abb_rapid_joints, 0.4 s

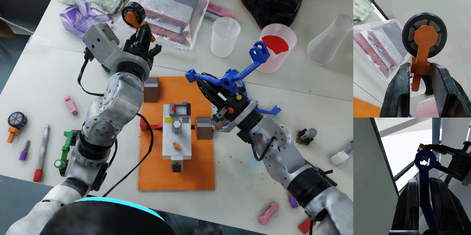R joints -56 -68 68 -5 -92 29 -20, 353 -54 227, 55 83 14, -84 53 12, 10. L joints -54 9 -7 -16 -72 20 72, 420 79 264, 98 4 -20, 17 -67 72, 18. Camera 83 -44 682, 37 6 -93, 16 -99 0
T_ROB_R: MoveAbsJ [-55.8,-67.8,68.0,-4.8,-92.4,28.6,-20.1], vmax, fine, tool0;
T_ROB_R: g_MoveTo 10.3;
T_ROB_L: MoveAbsJ [-53.9,9.4,-6.8,-16.5,-72.0,19.6,72.3], vmax, fine, tool0;
T_ROB_L: g_MoveTo 18.3;

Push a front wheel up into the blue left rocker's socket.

T_ROB_R: g_MoveTo 0.0;
T_ROB_L: MoveAbsJ [-48.7,7.5,-15.7,-26.2,-77.6,11.3,69.6], vmax, fine, tool0;
T_ROB_L: g_MoveTo 3.7;
